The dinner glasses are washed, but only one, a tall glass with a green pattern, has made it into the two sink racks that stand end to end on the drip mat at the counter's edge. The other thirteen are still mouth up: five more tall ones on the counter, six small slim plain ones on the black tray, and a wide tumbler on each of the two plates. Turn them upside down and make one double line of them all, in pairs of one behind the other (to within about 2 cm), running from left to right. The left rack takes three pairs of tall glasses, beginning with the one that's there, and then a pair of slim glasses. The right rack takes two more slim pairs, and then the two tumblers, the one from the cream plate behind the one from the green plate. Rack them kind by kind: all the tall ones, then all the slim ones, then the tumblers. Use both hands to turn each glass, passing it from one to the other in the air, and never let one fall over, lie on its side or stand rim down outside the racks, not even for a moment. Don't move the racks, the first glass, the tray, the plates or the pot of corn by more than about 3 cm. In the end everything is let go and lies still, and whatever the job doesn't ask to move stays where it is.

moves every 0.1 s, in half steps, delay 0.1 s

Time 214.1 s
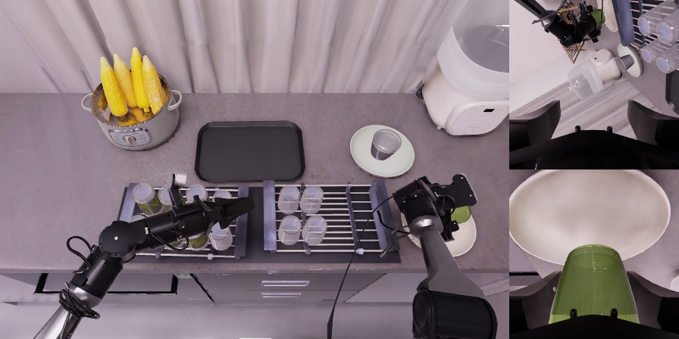C558 R618689331567573516486491599072 L494638314589521541464587534083

R409466514524504540490 L512492510
R435476514519502528490 L509492508
R433478515520500529490 L511492506
R425478519522500533490 L512492507
R440480521520500526490 L511492506
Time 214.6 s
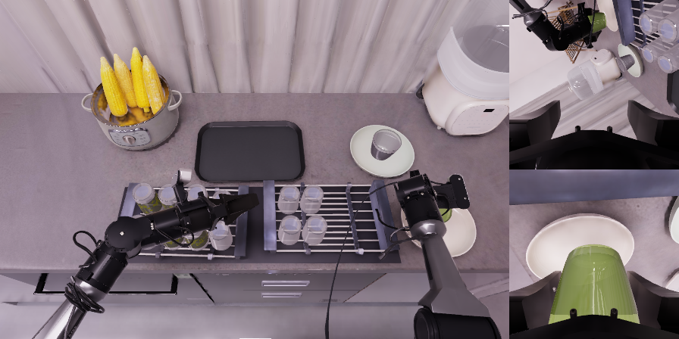C558 R602684331547585522497477597072 L496639316589521541464587534083

R433480523523500532490 L511490506
R424480524525502536490 L512490507
R409476524529504544490 L514490509
R402472526531504548490 L514492509
R399468526531504551490 L515490507
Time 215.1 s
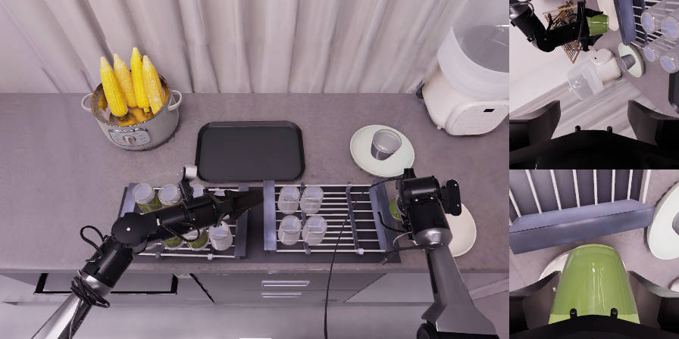C558 R588680331527591530508467594072 L498639318589522541464587534083

R396466526530504552490 L515490507
R398464528528506554490 L517488508
R398462528530506555490 L517490508
R399458529530506555490 L516488505
R398454531531508556490 L516488505
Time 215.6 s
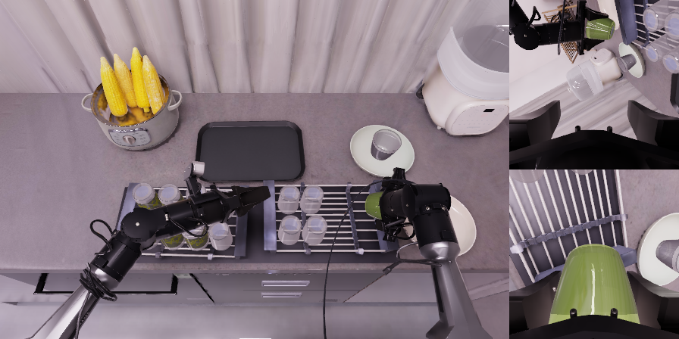C558 R571675331500592540524461589072 L501639320589522541463587533083

R399454529529508560490 L516488505
R399452529528510561490 L516488505
R400446527526510563490 L517488504
R403442527526512563490 L517486504504500495500
R406436527525512564490 L517486504504500495500
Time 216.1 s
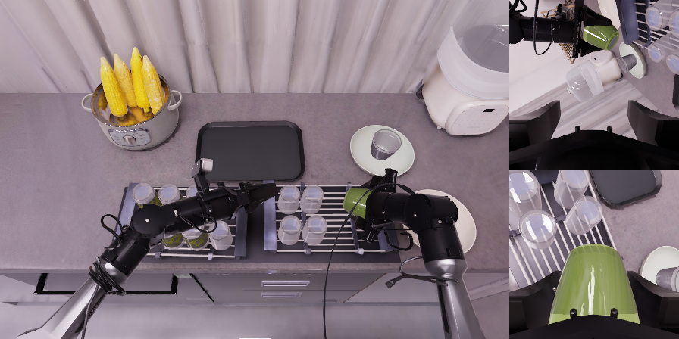C558 R556668330475583550541463583072 L505640322589522541464587533083

R407434525525512567490 L517486504505500497500
R410430525524514569490 L516484503505500497500
R413426525523514570490 L517484501507500498500
R419420524520516570490 L517484501505500497500
R423418522519516572490 L517484501505502497500
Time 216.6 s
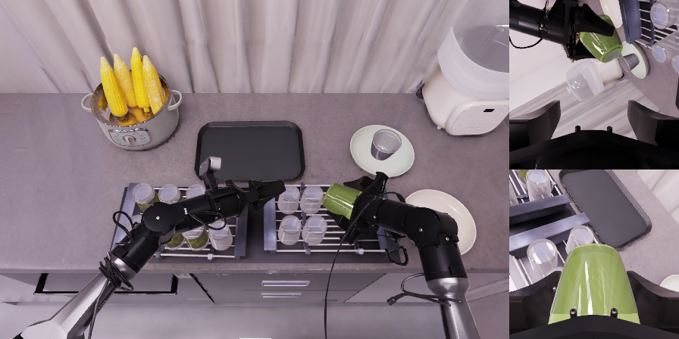C558 R542660328452567557556473578072 L509640324589521542464587533083

R446432526516514557490 L511482499
R453434523513514554490 L510482498506502499500
R457434524511514553490 L511480496507500498500
R458434523511516553490 L511482496507500498500
R469442526509514543490 L504484495
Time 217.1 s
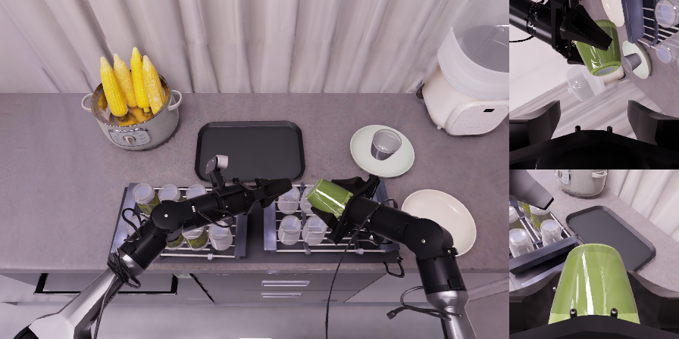C558 R534654327441553561563482576072 L512641325589520542464587533083

R474446525508514540490 L504482495
R478448524507514539490 L502480494506502499500
R480448525507514539490 L505480494506502499500
R480448525505514538490 L502480494
R483450525504512537490 L502482494
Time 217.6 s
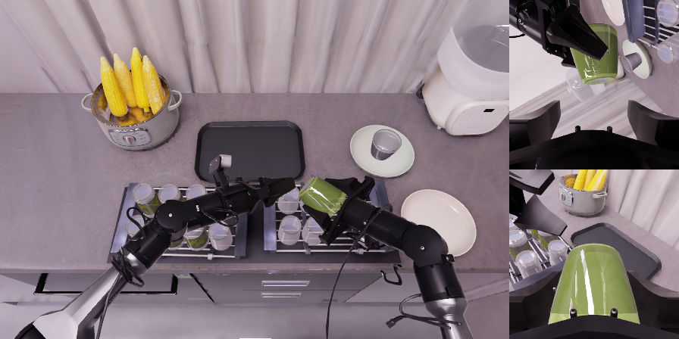C558 R530649326436543563566488574072 L513641326588520542464587533083

R483452525504512537490 L502484494
R484452523503512538490 L502484494506502499500
R487456526504514534490 L501482493506502499500
R491460526503512531490 L499480492506502499500
R496464527501512527490 L498480490507502498500
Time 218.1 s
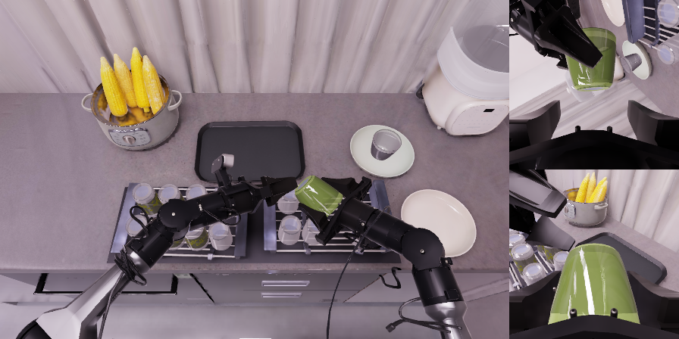C558 R527647325433538564567492574072 L514641326588520542464587533083

R496466527503512525490 L496480492507502498500
R499468527501512524490 L496482492506502499500
R499468527501512524490 L496482492
R498470524501510521490 L496484492
R496476520501508518490 L498488493
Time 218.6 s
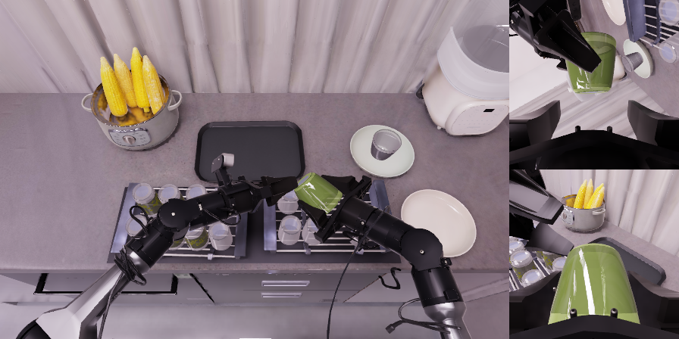C558 R527645327434534567570495572072 L514640326588520542464587534083

R494484513499504514490 L499492494
R497488507500502510490 L500496497
R496492502
R498496499
hold
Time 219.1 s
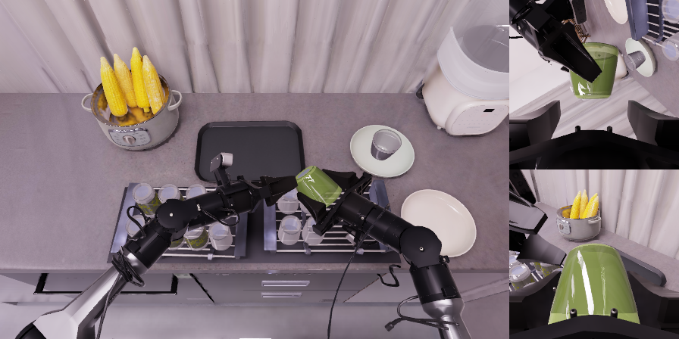C558 R527643329434530568572499570072 L514639325589519542465587535083

hold
hold
L527504511
L555508524501500498500
L567514529
L563524536
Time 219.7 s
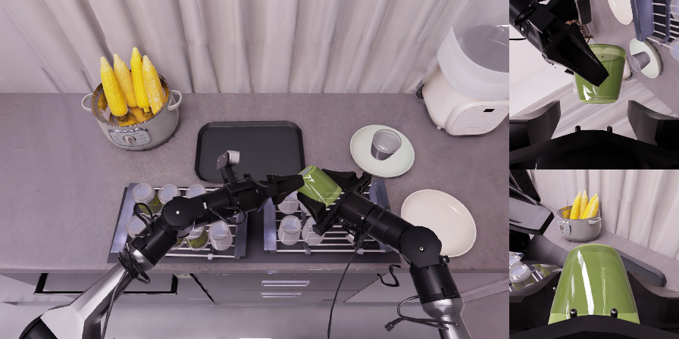C558 R527643329434530568572499570072 L519638326590518541466586537083

L547522531
L535516526
L520508516
L510504510
L503500505
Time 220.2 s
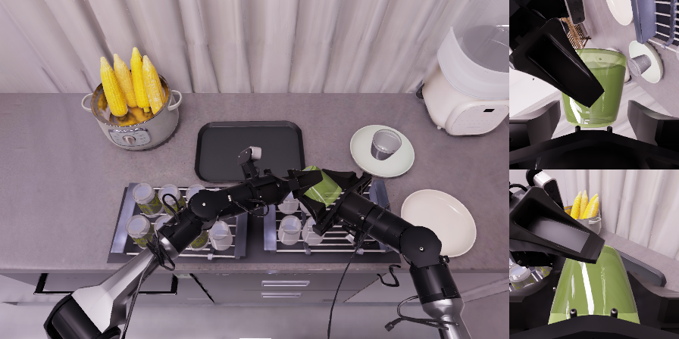C558 R527643329434530568572499570072 L527642331589519541465587536083

L502498504
L500498503500496500490
L500498503500496500490
L500498503500498500494
hold
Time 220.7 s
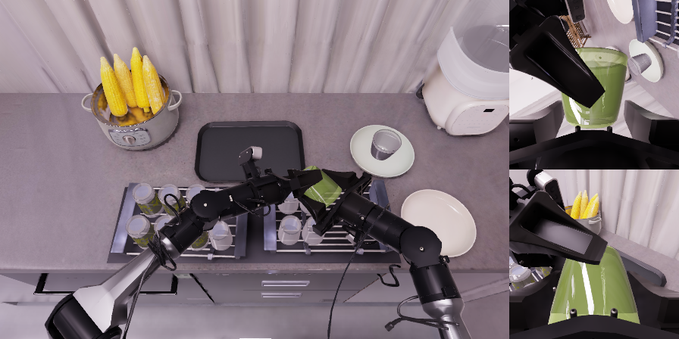C558 R527643328433530568571499570072 L527642331589519542465587535074

hold
hold
L500502500500500500472
L500502500500500500472
L500502500500500500484
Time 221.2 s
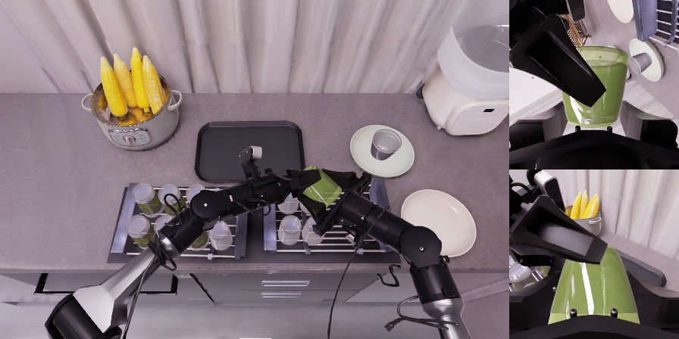C558 R527643328433530568571499570072 L527642331589518542465587536059

L500502500500500500488
L500502500500500500488
L500502500500500500488
R500506500497500497515
R500514500495498496515
R500512497495498496511 L497494500
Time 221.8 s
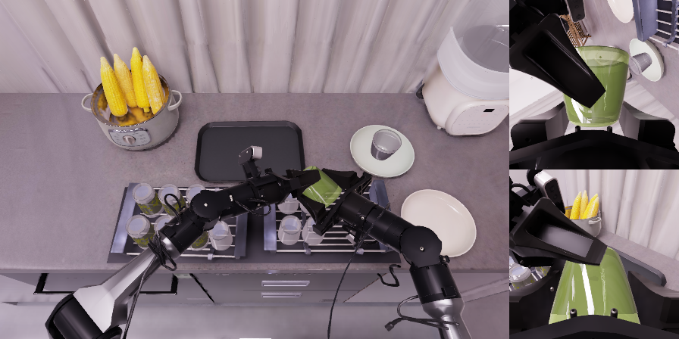C558 R527642329433529569572499570084 L528643331589520542464586536059

R503518497495498496500 L494474498502498494490
R514512486 L494470495502498494490
R526508477 L494470498502498494490
R541500459 L496472502505500497490
R553500445494498498500 L496470505510500498490
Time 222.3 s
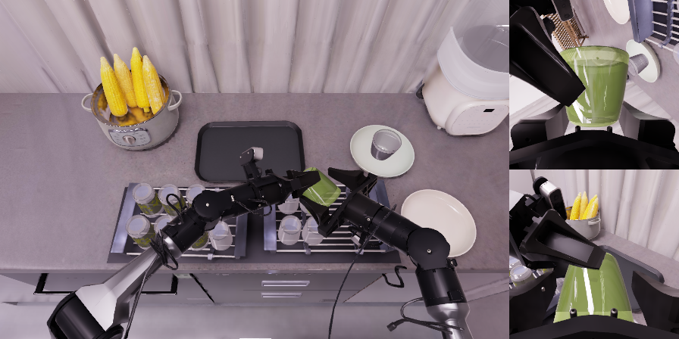C558 R531640326434529569572499570085 L528644332589520542464586535059

R541506453491498498500 L498472506510500498490
R535518466493496489500 L500474513513502503490
R535528479494496482500 L503476518516502505490
R543536494498496470500 L507474523521504506490
R543540504499494463500 L508474525521504506490
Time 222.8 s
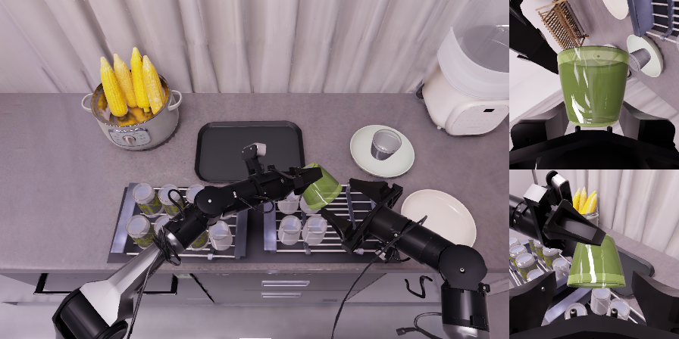C558 R540639319436535569571493570085 L529643335588520542462582542059

R544544515501492457500 L511474524522504508490
R547550525501492454500 L512472523525504507490
R550554533499492453500 L514470521526504509490
R554558538499492450500 L514468521526504509490
R554556541499490450500 L515468517528502507490
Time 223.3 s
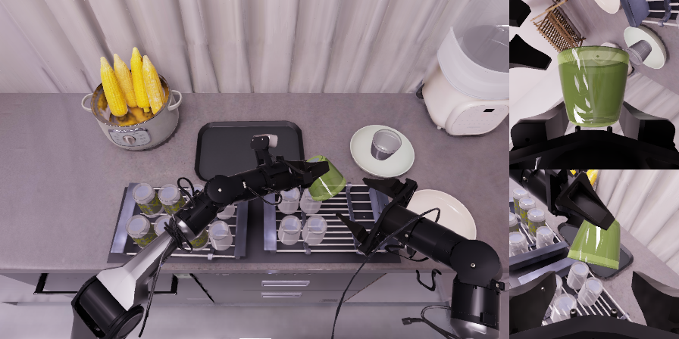C558 R548643321445549568561467572085 L533643340589521541458573554059

R557556544499490450500 L517466514528502507490
R557550544500490449500 L520466511528502507490
R557548544500490449500 L525464505528504507490
R557544544502488447500 L527464501529504506490
R557540547502488447500 L527462501529502506490
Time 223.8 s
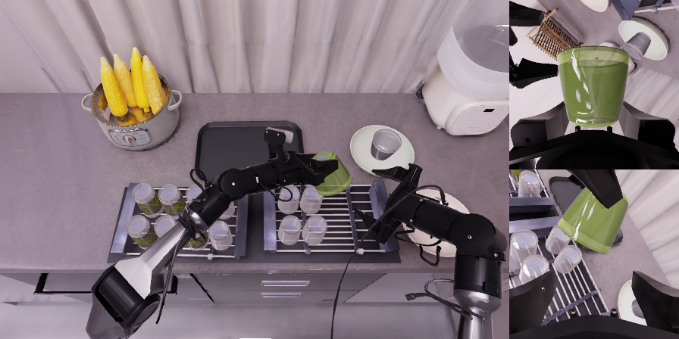C558 R557650328457562566543450575085 L539645343589524539455561565059

R556536548504488447500 L526458500530502504490
R556534548504488447500 L526456500529502503490
R556530545504488447500 L524454499530500501490
R557526544504488444500 L523452500530500501490
R557522544504488444500 L523450500532500502490
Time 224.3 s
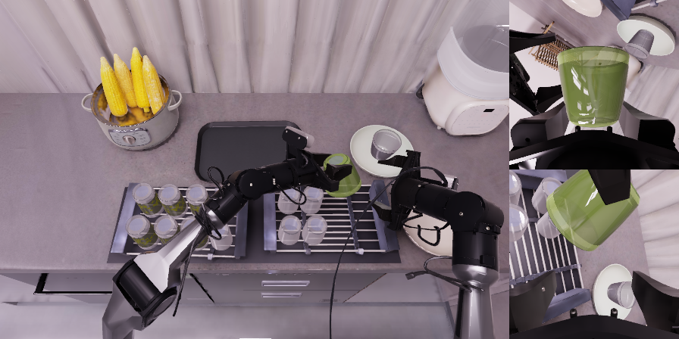C558 R567654336473572564514437577085 L547648343589526537455546576059

R558520542505486443500 L523448500533500501490
R558516542505486443500 L523448500531498500490
R557512541505486443500 L524446499531498500490
R557506541507486441500 L523446498532498498490
R555502540507484441500 L523444498532498498490
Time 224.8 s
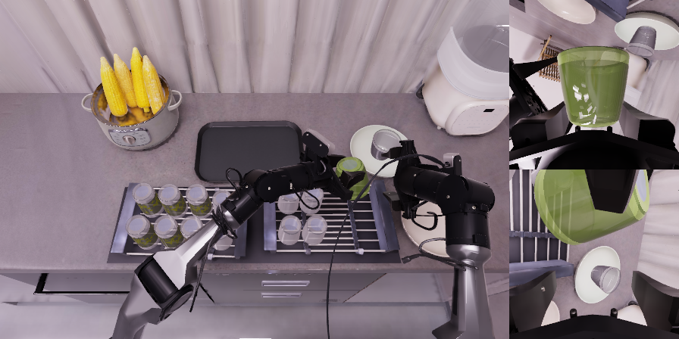C558 R574657343488577563485436575085 L555652342589529535456530585059

R555498540508484439500 L523444498531496497490
R553494540508484439500 L524444499534496496490
R551492542506482438500 L523446500532496495490
R548488542506482438500 L524448502532496492490
R546484542506482438500 L523456506532494492490
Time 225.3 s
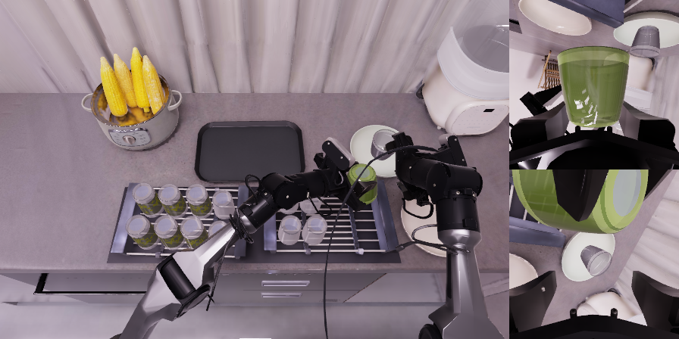C558 R580657349503577563456444570085 L563658341588533535459515590059

R544482541506482438500 L524462512532494492490
R540478540506482438500 L523472519530492491490
R538476539508482439500 L520476526529492490490
R534476531508486449500 L510460526524492486490
R531474528508488452500 L505458532524490483490
